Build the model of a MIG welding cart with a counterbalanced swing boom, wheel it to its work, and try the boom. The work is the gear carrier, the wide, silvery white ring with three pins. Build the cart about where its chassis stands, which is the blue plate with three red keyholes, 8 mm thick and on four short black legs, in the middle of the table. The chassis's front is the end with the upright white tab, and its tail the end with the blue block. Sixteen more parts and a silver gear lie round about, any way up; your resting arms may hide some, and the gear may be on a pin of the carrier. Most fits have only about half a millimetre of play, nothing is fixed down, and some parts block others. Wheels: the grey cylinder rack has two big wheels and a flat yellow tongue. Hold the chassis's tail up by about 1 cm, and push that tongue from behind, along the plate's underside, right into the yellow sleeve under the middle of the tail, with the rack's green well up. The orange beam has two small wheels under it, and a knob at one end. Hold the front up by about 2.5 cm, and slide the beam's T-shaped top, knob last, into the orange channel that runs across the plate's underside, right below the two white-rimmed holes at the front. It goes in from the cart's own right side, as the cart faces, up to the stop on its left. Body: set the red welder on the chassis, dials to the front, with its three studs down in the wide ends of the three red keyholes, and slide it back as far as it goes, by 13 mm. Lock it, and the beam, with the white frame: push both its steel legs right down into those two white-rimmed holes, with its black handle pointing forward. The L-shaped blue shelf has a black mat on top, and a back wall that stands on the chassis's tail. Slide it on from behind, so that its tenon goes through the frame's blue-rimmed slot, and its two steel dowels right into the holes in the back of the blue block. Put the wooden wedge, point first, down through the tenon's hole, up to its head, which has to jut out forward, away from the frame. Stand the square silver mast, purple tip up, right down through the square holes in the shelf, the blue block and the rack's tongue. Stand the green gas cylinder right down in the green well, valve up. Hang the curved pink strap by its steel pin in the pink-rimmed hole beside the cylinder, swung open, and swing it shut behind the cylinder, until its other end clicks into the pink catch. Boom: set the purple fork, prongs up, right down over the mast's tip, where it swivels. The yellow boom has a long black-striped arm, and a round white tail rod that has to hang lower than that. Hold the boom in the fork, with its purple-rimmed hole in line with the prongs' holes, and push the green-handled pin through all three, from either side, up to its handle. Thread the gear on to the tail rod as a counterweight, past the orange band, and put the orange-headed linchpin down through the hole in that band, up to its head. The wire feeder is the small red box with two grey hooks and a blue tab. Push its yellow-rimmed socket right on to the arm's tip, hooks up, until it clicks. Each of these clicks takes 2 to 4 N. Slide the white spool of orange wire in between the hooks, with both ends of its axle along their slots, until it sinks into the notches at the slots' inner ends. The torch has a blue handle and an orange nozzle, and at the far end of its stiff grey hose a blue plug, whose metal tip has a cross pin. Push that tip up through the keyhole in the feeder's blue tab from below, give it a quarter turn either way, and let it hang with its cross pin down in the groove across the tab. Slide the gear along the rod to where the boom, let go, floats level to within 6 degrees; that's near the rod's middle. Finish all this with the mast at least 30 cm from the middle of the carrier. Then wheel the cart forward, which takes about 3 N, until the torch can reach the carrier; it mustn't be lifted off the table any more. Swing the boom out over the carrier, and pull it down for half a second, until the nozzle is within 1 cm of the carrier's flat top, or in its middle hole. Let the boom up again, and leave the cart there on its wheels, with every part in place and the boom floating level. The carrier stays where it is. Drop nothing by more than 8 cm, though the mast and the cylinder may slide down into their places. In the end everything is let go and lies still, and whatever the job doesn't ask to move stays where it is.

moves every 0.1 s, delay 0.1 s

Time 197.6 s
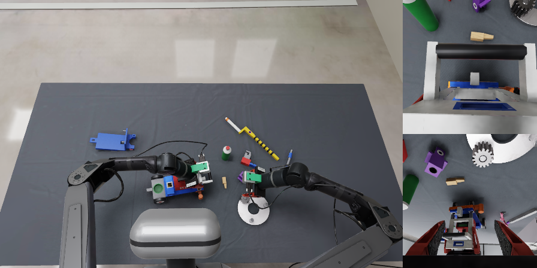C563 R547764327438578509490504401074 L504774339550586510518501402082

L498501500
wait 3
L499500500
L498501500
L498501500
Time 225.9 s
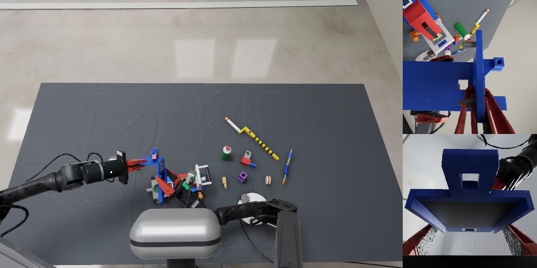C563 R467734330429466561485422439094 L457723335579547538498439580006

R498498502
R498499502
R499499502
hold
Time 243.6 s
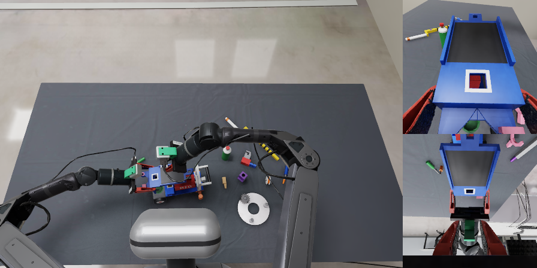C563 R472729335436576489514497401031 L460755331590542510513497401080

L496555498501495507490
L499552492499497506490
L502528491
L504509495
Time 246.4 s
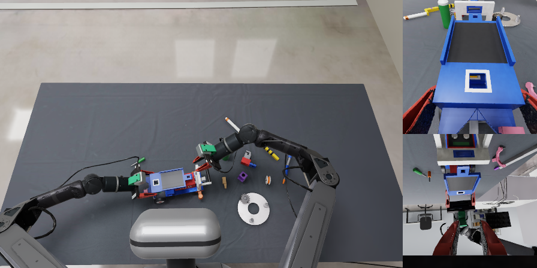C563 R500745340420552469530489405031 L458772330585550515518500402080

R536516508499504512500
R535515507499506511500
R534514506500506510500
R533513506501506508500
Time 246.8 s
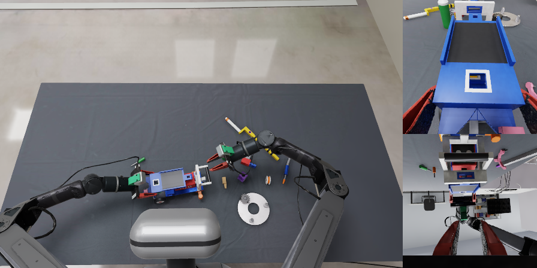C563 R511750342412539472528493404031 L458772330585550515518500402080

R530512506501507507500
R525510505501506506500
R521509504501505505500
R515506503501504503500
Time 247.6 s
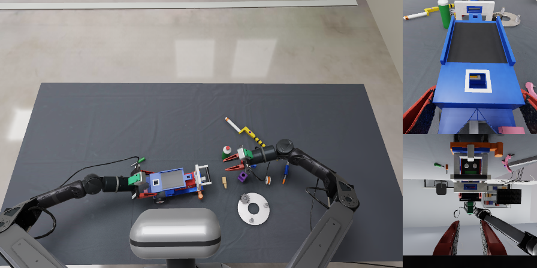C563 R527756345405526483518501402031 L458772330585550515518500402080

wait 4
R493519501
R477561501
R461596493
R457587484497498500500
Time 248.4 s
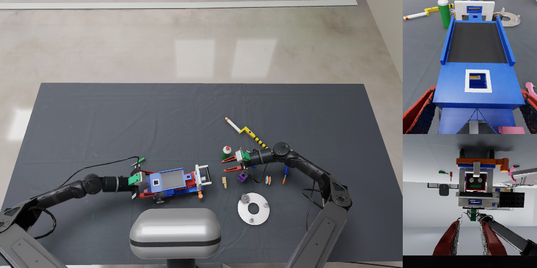C563 R524770347405527486516503401031 L458772330585550515518500402080

R473544487497498500500
R490510497
R501499503
R501499502
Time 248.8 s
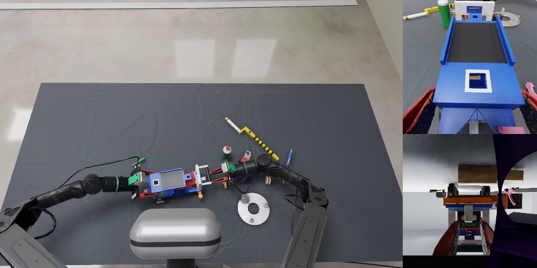C563 R515787342405526482518499402031 L458772330585550515518500402080

hold
hold
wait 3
R496502499
R492503499
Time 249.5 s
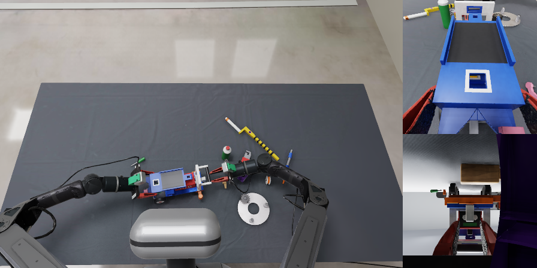C563 R515787342405526483518500402031 L458772330585550515518500402080

R489503497
R488502497
R488502496
R489502495
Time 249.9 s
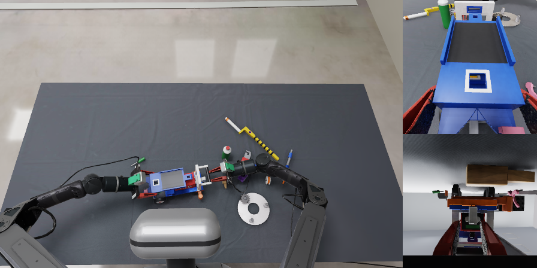C563 R513788343405527484517501401031 L458772330585550515518500402080

R490502495
R491502495
R491502496
R491502496
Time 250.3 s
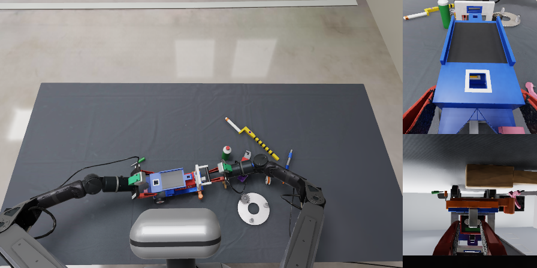C563 R511788343405527484517501401031 L458772330585550515518500402080

R491501496
R492501496
R493501495
R493501496
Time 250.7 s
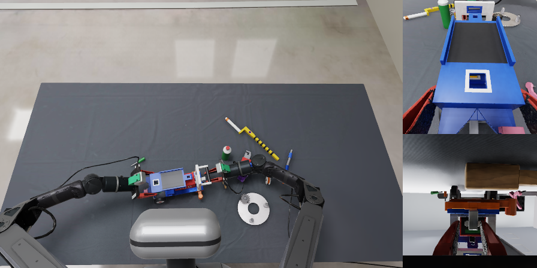C563 R509789343405527484517501401031 L458772330585550515518500402080

R493501496
R493501496
R494502496
R494501496
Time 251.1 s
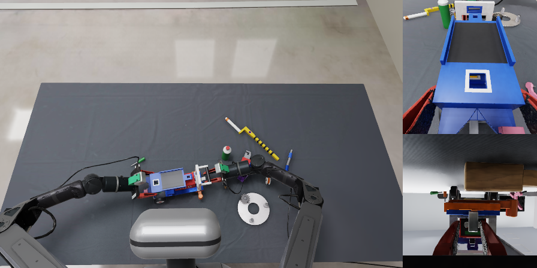C563 R508789342405527484517501401031 L458772330585550515518500402080

R493501496
R493501497
R494501496
R495501496
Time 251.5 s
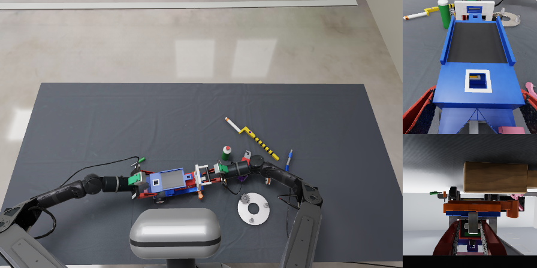C563 R507789342405527484517501401031 L458772330585550515518500402080

R495501497
R494501496
R493501496
R494501496
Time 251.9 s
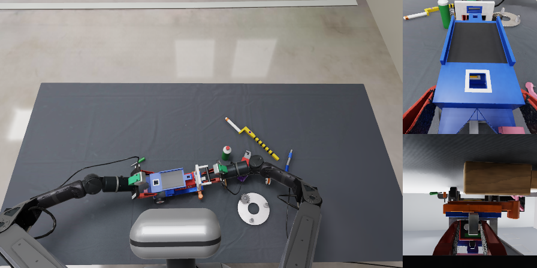C563 R506789342405527484517501401031 L458772330585550515518500402080

R495501496
R496501497
R497501497500499501469
R497500497500499501469
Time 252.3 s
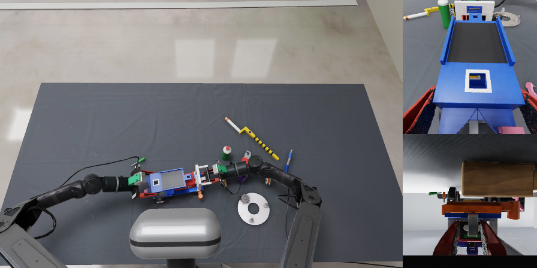C563 R506789341405527484517501402024 L458772330585550515518500402080

R496500498499499500483
R497500500500500500487
R496500500500500501487
R497500500500500500487
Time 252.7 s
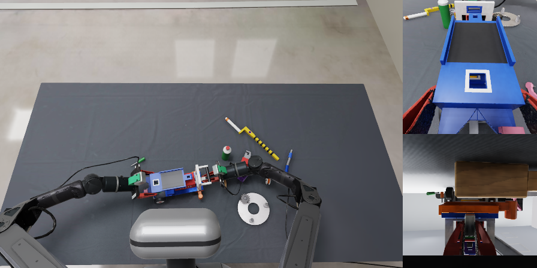C563 R506789341405526483518500402014 L458772330585550515518500402080

R497500500
R497500500
R497500500
R498500501
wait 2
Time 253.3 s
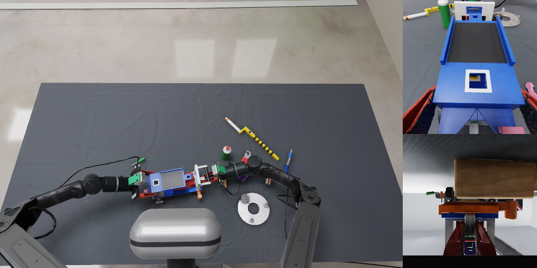C563 R505789341405526482518500402014 L458772330585550515518500402080

hold
hold
L501500500
hold
L502499500
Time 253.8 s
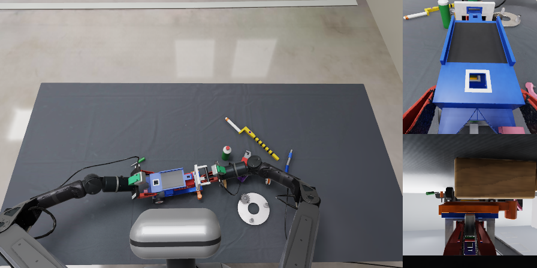C563 R505790341405526482518500402014 L458773330585550515518500402080

L503500501
L503500501
L504499501
L503499501500499501490
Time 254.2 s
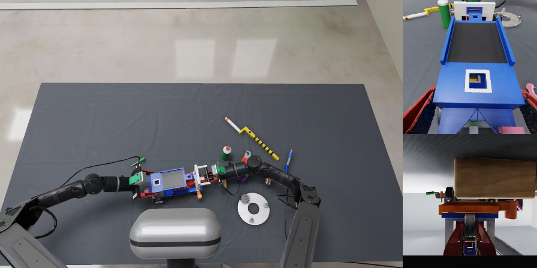C563 R505790341405526482518500402014 L459773330585550515518500402080

L503499501
L504497500
L505497500
L504497500
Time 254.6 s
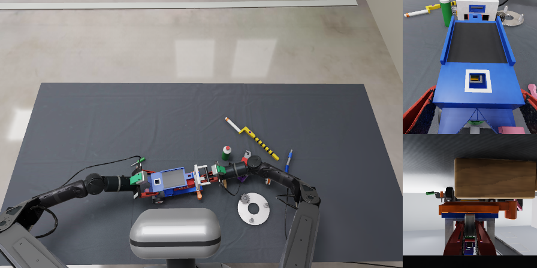C563 R505790341405526482518500402014 L459773331584551516519500402080

L503498500
L502498500
L502498500
L501498500
L501498500
L501498500
hold
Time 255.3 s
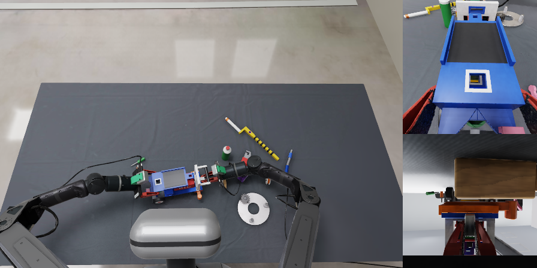C563 R505790341405526482518500402014 L460773331585551516519500402080

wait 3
L501500500
L502499500
L502499499
L502499499
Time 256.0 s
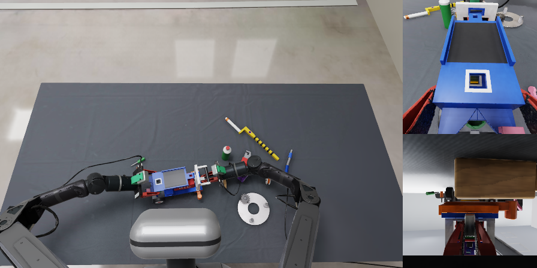C563 R505790341405526482518500402014 L461772331585551516519500402080

L502500500
L502500500
hold
hold
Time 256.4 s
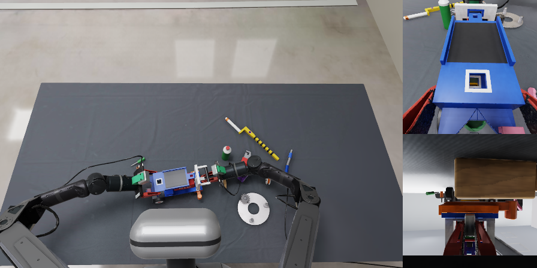C563 R505790341405526482518500402014 L461772331585551516519500402080

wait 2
L501500501
L502500501
L503500501501501500490
L503500501
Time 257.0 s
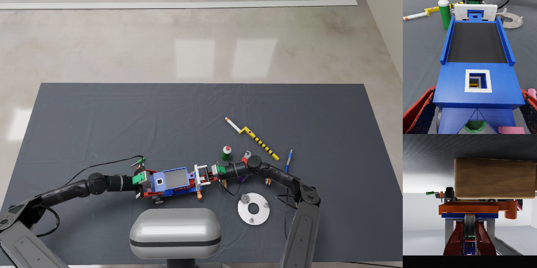C563 R505790341405526482518500402014 L462772331585551516519500402080

L502500501
L501501502
L501501502
L502501502
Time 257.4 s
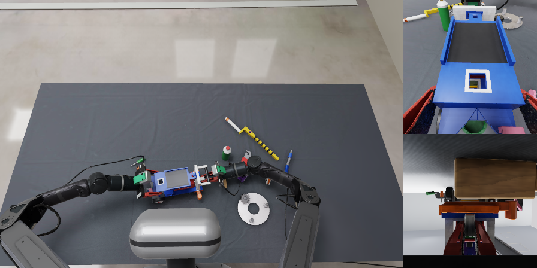C563 R505790341405526482518500402014 L463772331585550516518501402080

L502501501
L503501501
L503500501
L502500501
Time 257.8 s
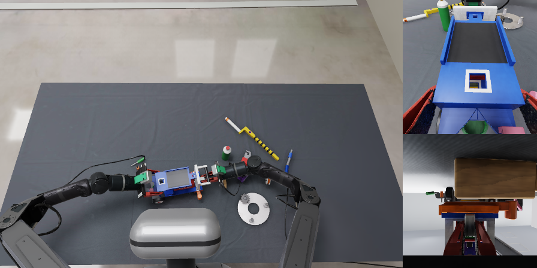C563 R505790341405526482518500402014 L464772331585550516518501402080

L502500501
L503500501
L503500501
L503500501
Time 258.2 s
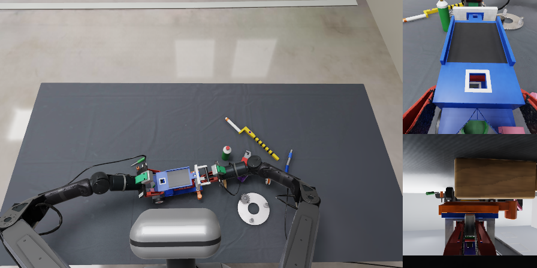C563 R505790341405526482518500402014 L465772332585551516518501402080

L503500501
L503500501
L502500501
L502500501
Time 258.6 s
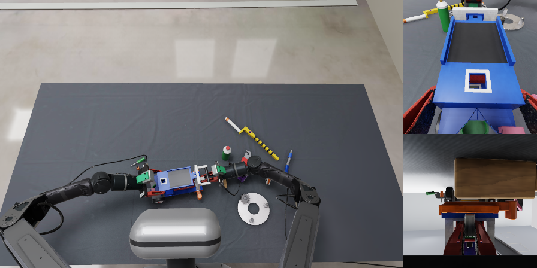C563 R505790341405526482518500402014 L465772332585551516518501402080

L503500501
L503500501
L503500501
L503501501
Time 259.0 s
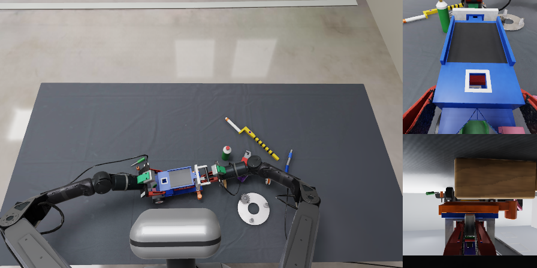C563 R505790341405526482518500402014 L466772332585551516518501402080

L503500502
L503500501
L504500501
L504500501
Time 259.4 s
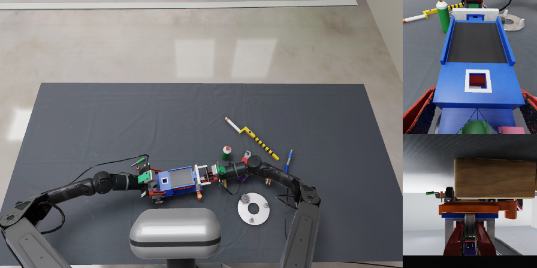C563 R505790341405526482518500402014 L467772332585551516518500402080

L505500502
L505500502
L506499501
L504500502
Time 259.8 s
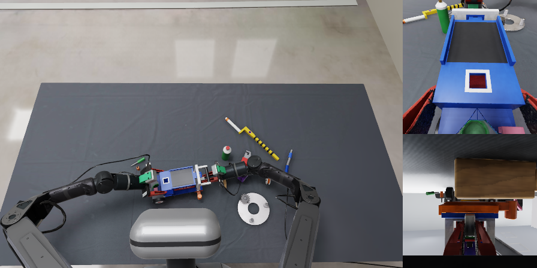C563 R505790341405526482518500402014 L468772332585551516518501402080

L503500502
L503500501
L503500501
L502500501
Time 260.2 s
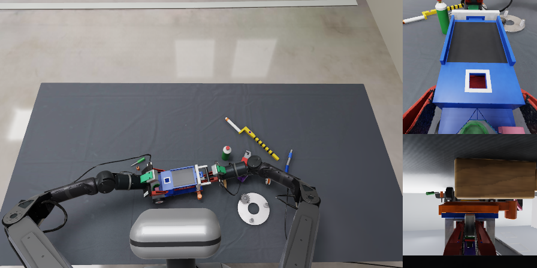C563 R505790341405526482518500402014 L469772332585551516518501402080

L502500501
L503500501
L504500502
L505500502
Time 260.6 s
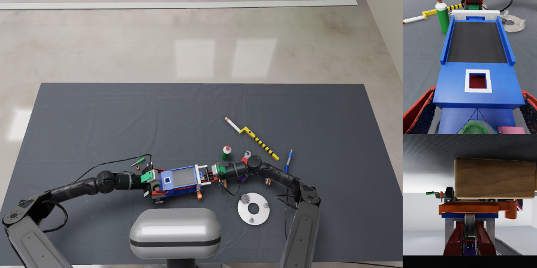C563 R505790341405526482518500402014 L469772333585551516518501402080

L506499501
L506499501
L505500501
R498500499 L505500501
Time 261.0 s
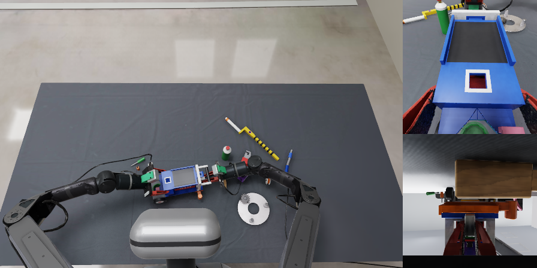C563 R505790341405526482518500402014 L470772333585551516518501402080

L500500500
hold
hold
hold
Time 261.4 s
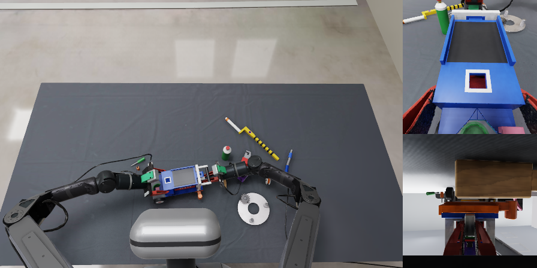C563 R505790341405526482518500402014 L470772333585551516518501402080

hold
R499500500500500501524 L500500501500499500518
R499500500500500500524 L500500501500499501518
R499499498500500500519 L500501500500500501515
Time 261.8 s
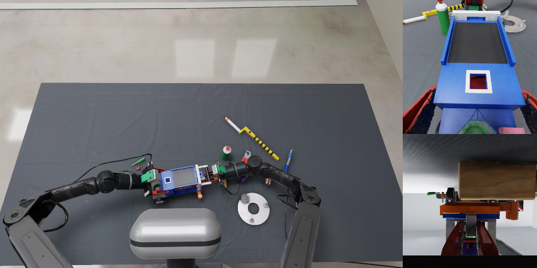C563 R505790342405527484517501401025 L470772333585550517519501402087

R501498495 L499503497
R501498495 L499503498
R501499497 L498503499
L499502499
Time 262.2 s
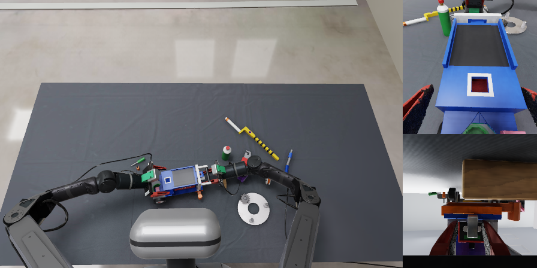C563 R505790342405527484517501401036 L470772333585550517519501402096

R506497500 L496498499
R511494501 L493495499
R514493503 L492493499
R517493505500500499500 L490493501
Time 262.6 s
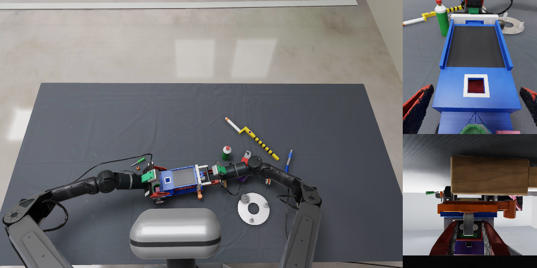C563 R506789340405526482518500402036 L470771332585550516518500402096

R516492505501499499500 L489493500
R516493505 L489492500
R517494506502500499500 L488492500
R517495505502500498500 L489493501
